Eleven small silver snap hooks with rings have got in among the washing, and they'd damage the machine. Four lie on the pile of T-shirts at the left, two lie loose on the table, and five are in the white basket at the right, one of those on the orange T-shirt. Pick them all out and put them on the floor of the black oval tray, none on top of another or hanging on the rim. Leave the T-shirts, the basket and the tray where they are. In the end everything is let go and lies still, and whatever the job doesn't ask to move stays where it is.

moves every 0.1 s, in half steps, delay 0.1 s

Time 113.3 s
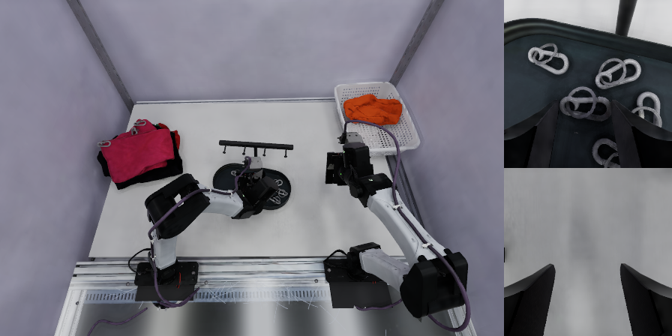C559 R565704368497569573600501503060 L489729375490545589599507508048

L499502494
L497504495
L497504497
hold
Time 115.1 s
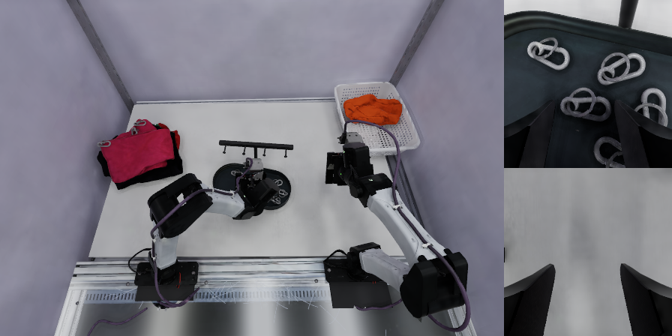C559 R565704368497569573600501503060 L489732374488546588599510508056

L505474503505500495500
L497448488504500493500
L492424475504500491500
L446402466495498495500
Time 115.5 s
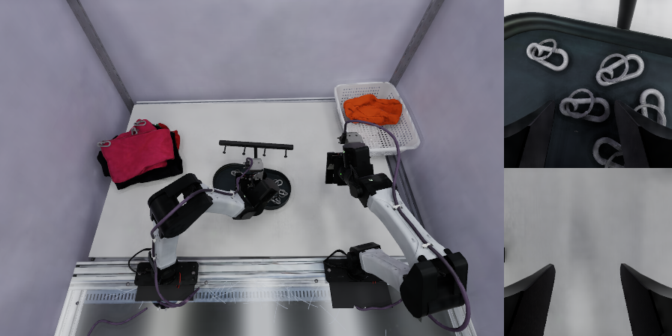C559 R565704368497569573600501503060 L489729374489545588599509508056

L401396458485494499500
L353418472474492504500
L330444486463492509500
L324466504459492510500
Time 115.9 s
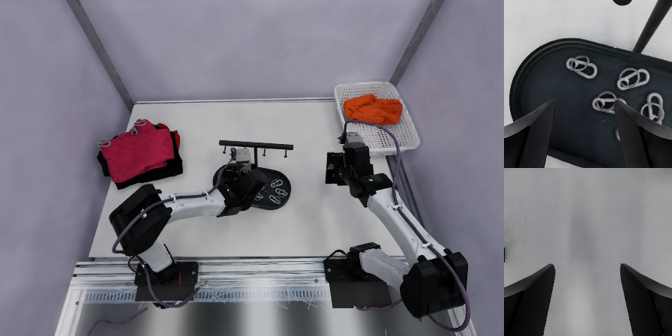C559 R565704368497569573600501503060 L474710373487548587599503513056

L335476509457496508500
L352474517460498504500
L367458528464500496500
L377444542471500491500
